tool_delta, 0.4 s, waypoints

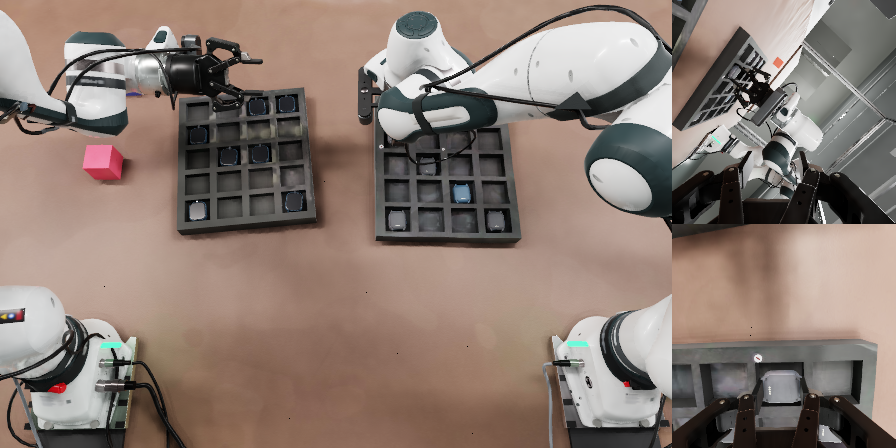R 128 979 583, 0 100 0, 2 0 100, 45. L -161 779 592, 100 0 -6, 4 -77 64, 57. Camera 1028, -1 94 34, 100 1 0

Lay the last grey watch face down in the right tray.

R498498499501499500460 L500500500500500500501
